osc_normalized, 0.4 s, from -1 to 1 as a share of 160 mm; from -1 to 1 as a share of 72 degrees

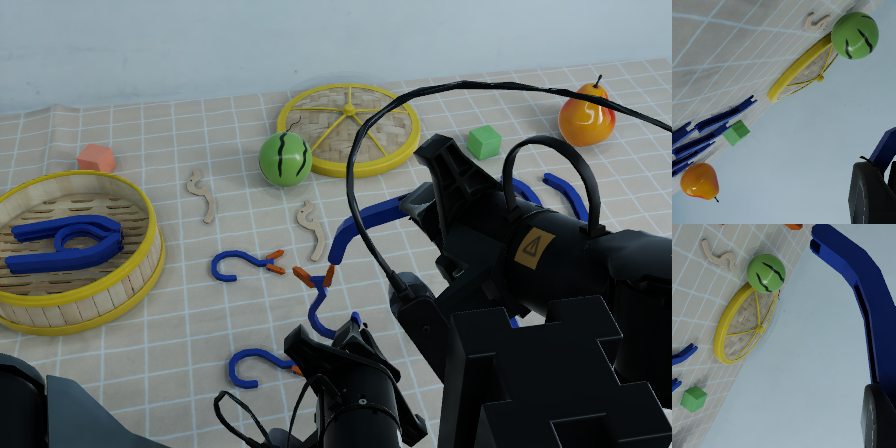R 243 -46 297, 86 29 -43, 26 48 84, 11. L 249 4 131, 93 -11 -35, 33 68 66, 9. Camera -111 76 647, 70 -11 -71, -16 -99 0

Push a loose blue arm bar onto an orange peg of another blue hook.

[-0.001, 0.009, -0.003, 0.000, 0.000, 0.000, 1.00, 0.000, 0.000, 0.000, 0.000, 0.000, 0.000, 1.00]
